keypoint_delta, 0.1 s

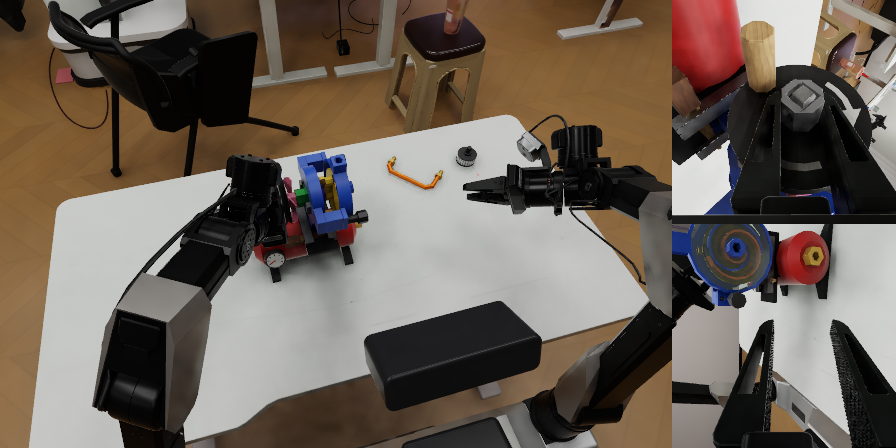R 245 617 496, -88 38 27, 43 89 16, 34. L -107 630 481, 6 68 73, -19 -71 68, 22. Camera 805, 0 82 57, 100 0 0

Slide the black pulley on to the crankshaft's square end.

R500500500502504501498496499 L500499500494487513502513487
